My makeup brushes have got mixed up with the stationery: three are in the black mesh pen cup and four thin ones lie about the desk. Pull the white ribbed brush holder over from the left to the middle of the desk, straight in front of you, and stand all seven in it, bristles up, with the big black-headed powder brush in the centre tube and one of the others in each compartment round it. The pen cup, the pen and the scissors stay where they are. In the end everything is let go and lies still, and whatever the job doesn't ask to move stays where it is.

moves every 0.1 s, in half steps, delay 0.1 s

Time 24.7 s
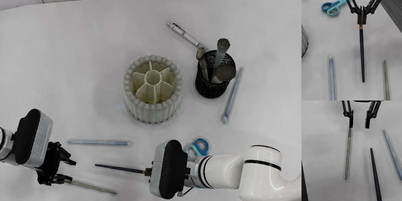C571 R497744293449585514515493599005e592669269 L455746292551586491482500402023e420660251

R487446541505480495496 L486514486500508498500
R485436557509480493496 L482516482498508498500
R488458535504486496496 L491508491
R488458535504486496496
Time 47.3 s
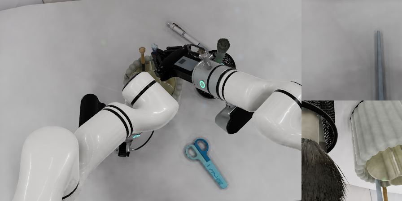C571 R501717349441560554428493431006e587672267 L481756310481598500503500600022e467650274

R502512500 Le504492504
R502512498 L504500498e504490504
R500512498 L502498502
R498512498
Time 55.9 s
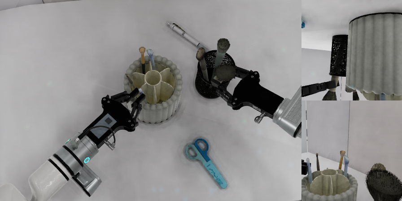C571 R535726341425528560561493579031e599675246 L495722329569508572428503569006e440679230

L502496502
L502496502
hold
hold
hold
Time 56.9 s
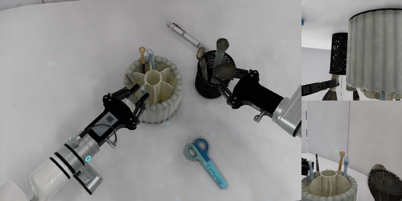C571 R535725342425527560561493579018e599675246 L495721330569508572428503569017e440679230

R500502498500500500483
R500500498500500500483
hold
L480496478
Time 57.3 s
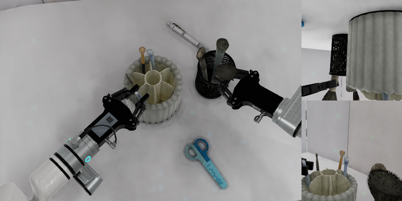C571 R535726341425527560561493579018e599675246 L495721330569508572428503569018e440679229

L459492457498500502500
L463500470
R500480500 L466478478493502509500
R500458500 L467448474490504513500
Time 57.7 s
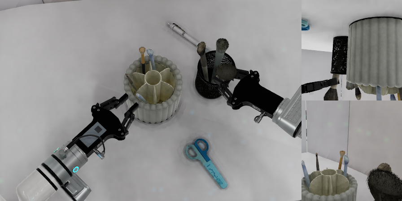C571 R534725341425527560561493579018e600674246 L490719324570510571428504570018e435678222

R507428495 L452440476492502517500
R511406489 L454450480490502519500
R507412489500498496490 L467456486492504515500
R501430490499496494490 L473468489494504513500
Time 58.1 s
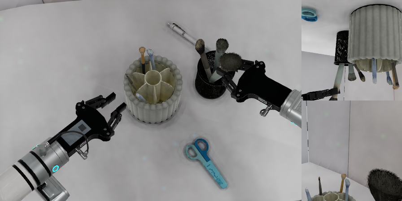C571 R534708340424527560560494579018e609670241 L483707320570521568430503571018e420670214

R497436492499496494490 L479472491495502511500
R500462498 L488480497497502508500
R476474501498494496490 L491484495497502506500
R449470502495490495490 L489478495497502506500
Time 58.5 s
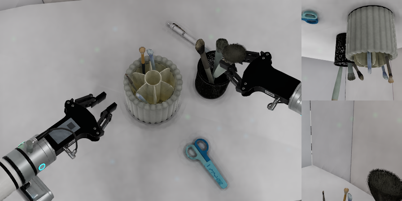C571 R532698338424531557558496581018e618661245 L480702318569529566431502572018e410661214

R437454505499486492490 L487472494497504508500
R463472506501490494490 L490484497497502506500
R459480505499490494490 L492488497499502506500
R443486503493488493490 L495486495
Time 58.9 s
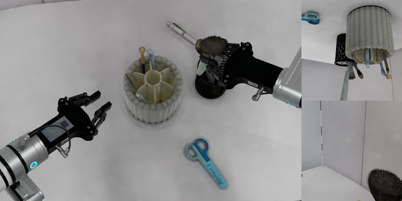C571 R523692339421534550552496585018e621654255 L478698317569532565432501573018e406656214

R429472506499484492490e486452585 L492480497498502504500
R455480507500490496490e488474551 L494486499
R457492505500492496490 L496490502500500504500
R455500503496492496490 L498490500
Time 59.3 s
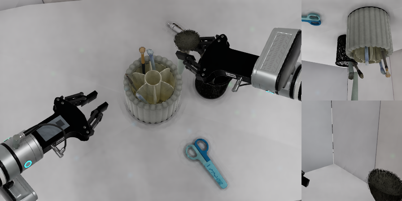C571 R511690339418540542545499589018e619646269 L476695316569535564432501573018e403651215

R451492504498490496490 L498490498
R463496506498492496490 L496492500500502502500
R470496502498494496490 L496494502
R474498501498496498490 L498492502
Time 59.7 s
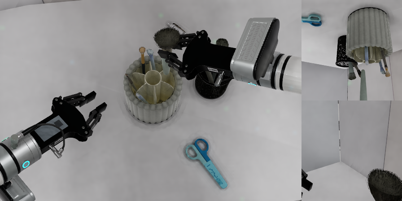C571 R503689339417542537541499591018e615643277 L476694316569536563432500574018e401649215

R485496504e489504509 L500494502
R488498503500498500490e489508505 L500494502
R486502500 L500494502
R486500500498496500490 L500494502
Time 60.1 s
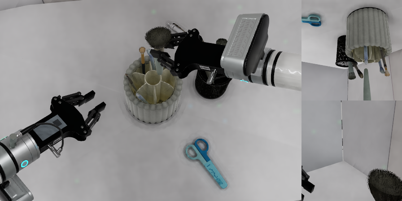C571 R500689340417543536539499592018e613642279 L476694316569537563433500574018e401648215

R486500500 L500494500
R486498500 L500494500500500500500
R486500500498498498490 L500496500
R492498501
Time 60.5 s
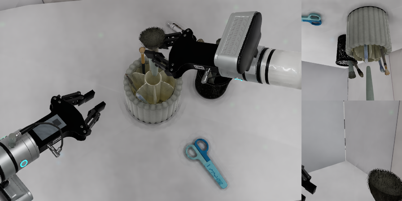C571 R497690339417544533537501593018e611642281 L475693316569537563432500574018e401648215

R496496502
hold
hold
hold
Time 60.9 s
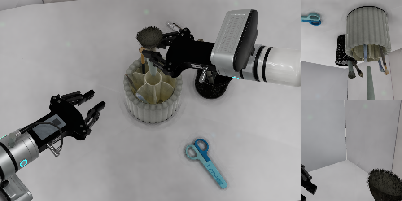C571 R497689340417545533537500593018e610642282 L476693316569536563433500574018e401648215

hold
R500528500
R500556500496500502490
R500574496494500501490
R496572496
R497546494
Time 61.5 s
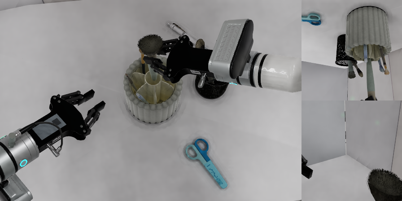C571 R497700340417545533536499593018e607651279 L476693316569536563433500574018e401648215

R499542494
R500544500
R501540494
R498528496
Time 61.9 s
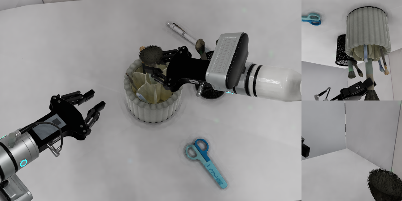C571 R498710340417545532536500593018e603659275 L476693316569537563433500574018e401648215

R500528500
R500530496
R498522496
R498518498
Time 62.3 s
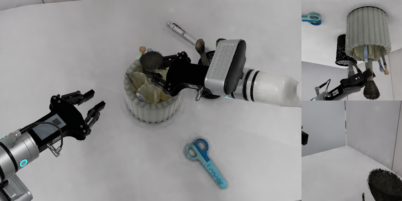C571 R498716340417545532536500593018e599663273 L476693316569537563433500574018e401648215

R498514498
R500512498
R500510498
R500510500
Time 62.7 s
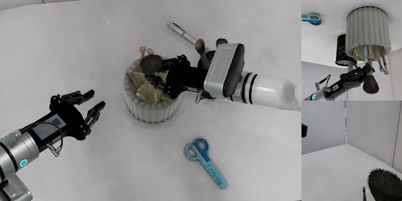C571 R498719340417545532537501593018e598665272 L476693316569537563433500574018e401648215

R500512500
R500508498
hold
hold
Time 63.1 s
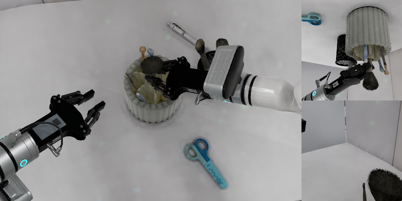C571 R498720340417545532537501593018e597665271 L476693316569537563433500574018e401648215

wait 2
R500500500498500502514
R500500500498500500511
R500500500500500500508
hold
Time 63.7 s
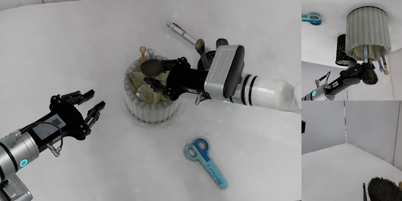C571 R498720339417545532537502593027e597666271 L476693316569537563433500574018e401648215

hold
hold
R527482489
R555462480500502500500
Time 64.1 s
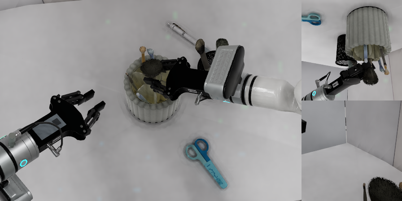C571 R499718338416544532536502593027e600665269 L476693316569537563433500574018e401648215

R576476485500508496500
R581496493501512494500
R579502493499512494500
R577506495499512494500
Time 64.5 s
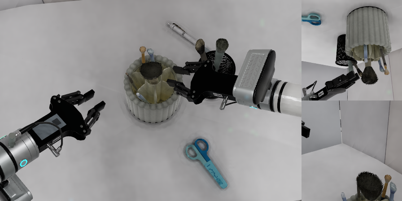C571 R514714336419546537542502591027e611661263 L476693316569537563433500574018e401648215

R579512499499514494500
R578514501499514494500
R550508502500510496500
R548506502500510498500e512502467
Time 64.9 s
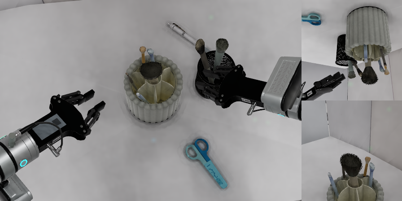C571 R526716335424549542549501587027e617659256 L476693316569537563433500574018e401648215

R561508499498512498500e513502459
R571514498498512496500
R547510497498508496500
R538506498498508498500
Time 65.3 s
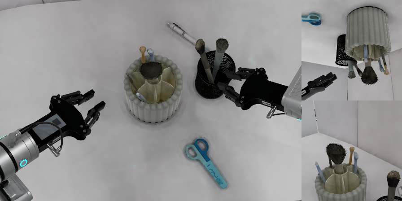C571 R538718336428551548556501583027e619658250 L476693316569537563433500574018e401648215

R536504498500506498500
R538506500500506496500
R530506500500506498500
R524504501500506498500
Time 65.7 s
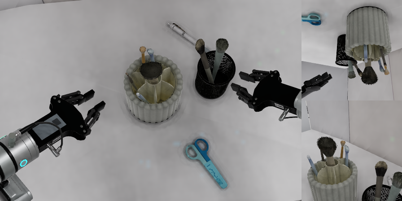C571 R544719335431552551560500580027e621657246 L476693316569537563433500574018e401648215

R518502500
R514502500
R514502500500502500500
R514502500498504500500
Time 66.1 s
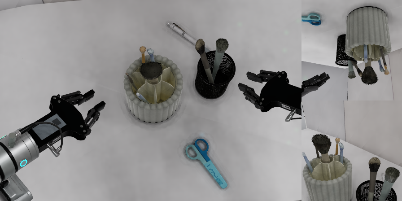C571 R548719335433552552561500579027e622657245 L476693316569537563433500574018e401648215

R512502499
R512502499500502498500
R508502499
R504500500
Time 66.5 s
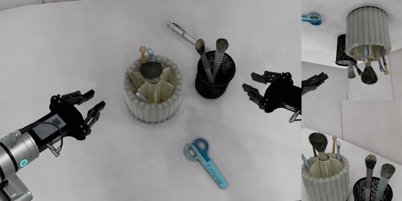C571 R550720335434553553563501578027e622657244 L476693316569537563433500574018e401648215

hold
hold
R493498525493506507500
R484496552486510516500
R468496565486510518500
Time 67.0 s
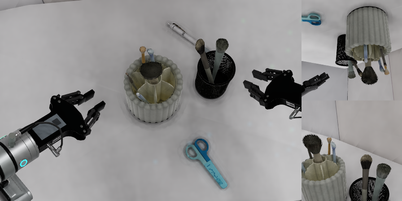C571 R550720340434553553566508575027e621657248 L476693316569537563433500574018e401648215

R462498564486510518500
R468498547490506513500
R468506530495502505500
R469514525
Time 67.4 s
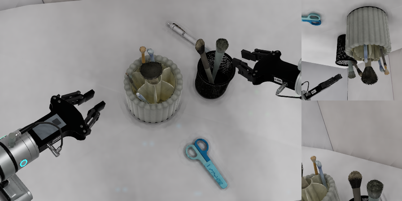C571 R545720350432551553569519570027e616660257 L476693316569537563433500574018e401648215

R470516519
R474514515
R479512512
R483510508
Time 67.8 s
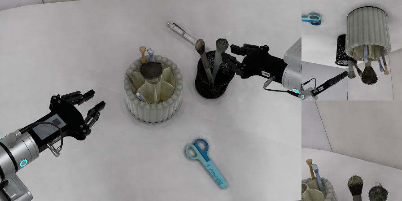C571 R540723354432551553569520570027e611662261 L476693316569537563433500574018e401648215

R487508507
R491506507
R491504507
R491504507
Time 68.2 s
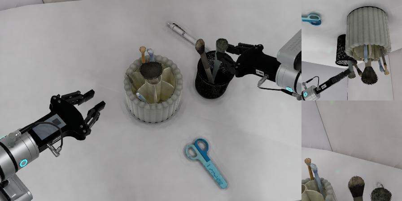C571 R538725355432551553569520570027e609663263 L476693316569537563433500574018e401648215

R489504507
R489504507
R494502503
hold
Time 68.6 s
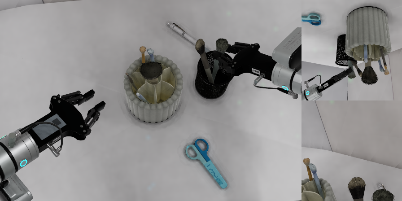C571 R536726356432551553569520570027e607663264 L476693316569537563433500574018e401648215

hold
hold
R498498500500500502473
R498498500500500502473
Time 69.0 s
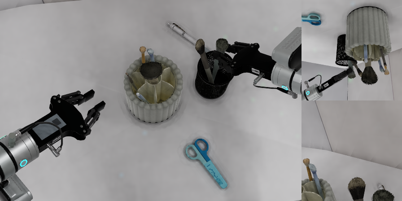C571 R536726356432551553569520570019e607663264 L476693316569537563433500574018e401648215

R500500500500500500482
R500500500500500500482
R500500500500500500482
R502480502
R502460504
R507428513
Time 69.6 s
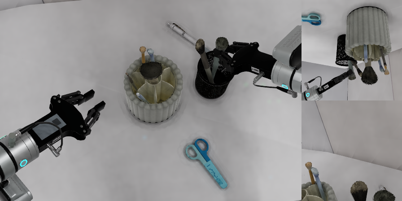C571 R536723356431550553569521570019e609661265 L476693316569537563433500574018e401648215

R510406519502498498490
R504390521506494497490
R496392514506492497490
R465412486512482499490
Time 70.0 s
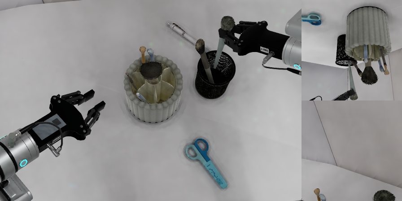C571 R536704359430549552567521571019e616651268 L476693316569537563433500574018e401648215

R438430462518474502490e502498500
R431454452514474504490e492516497
R440468459512478503490
R448478462510480503490
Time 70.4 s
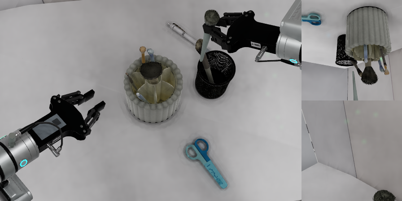C571 R523690351421543543553513584019e617648269 L476693316569537563433500574018e401648215

R463484475506486503490
R468492480506488503490
R468498480506488503490
R470502480504490502490
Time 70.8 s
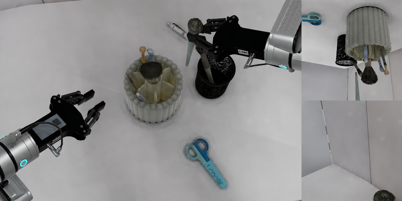C571 R516689346416540537544509589019e615651270 L476693316569537563433500574018e401648215

R476498485504492502490
R479498487504494500490
R483500490
R485500490502496500490
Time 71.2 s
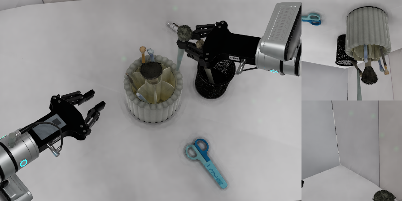C571 R512688344415539535541507591019e614653270 L476693316569537563433500574018e401648215

R489500493502496502490
R489500493502496502490
R489500493502496500490
R491502493
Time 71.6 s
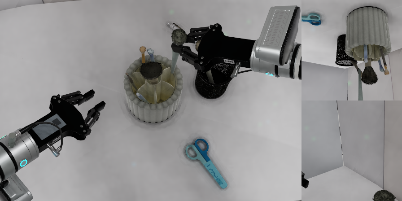C571 R510689342413538533538506592019e613654270 L476693316569537563433500574018e401648215

R493500495
R496500498
hold
hold
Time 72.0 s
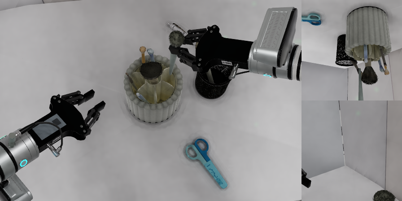C571 R509689342413538533537505593019e612655270 L476693316569537563433500574018e401648215

hold
R498530500504498502490
R500560502505498505490
R498556496499500506490
R495550495497502506490
R496560498
